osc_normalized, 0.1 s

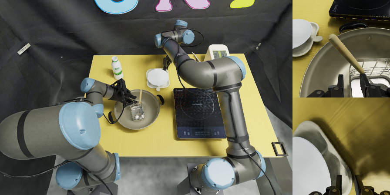R 726 -145 29, -38 28 -88, 70 -54 -47, 22. L 422 60 100, 15 -69 -70, -98 -21 0, 28. Camera -118 -33 999, 53 2 -85, 0 -100 -2

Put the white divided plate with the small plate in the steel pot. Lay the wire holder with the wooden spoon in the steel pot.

[0.000, 0.004, -0.005, 0.000, 0.000, 0.000, 0.50, -0.001, 0.001, 0.003, 0.000, 0.000, 0.000, 0.37]
